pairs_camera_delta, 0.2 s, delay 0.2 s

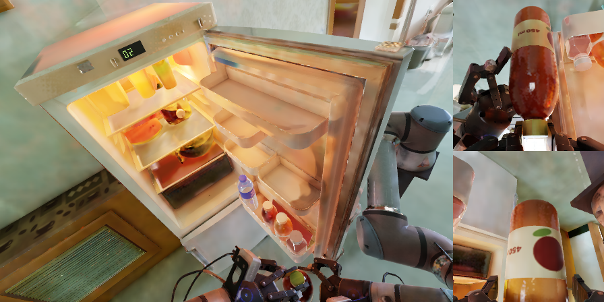R 182 354 521, -68 30 67, -30 72 -62, 88. L 155 282 451, 89 -5 46, -41 -56 72, 30. Camera 808, -25 -69 -68

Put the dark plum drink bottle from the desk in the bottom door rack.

R: position x=+25 y=-24 z=-41 rotation rx=+0.1 ry=+0.0 rz=+0.0 grip=-1 | L: grip=-30
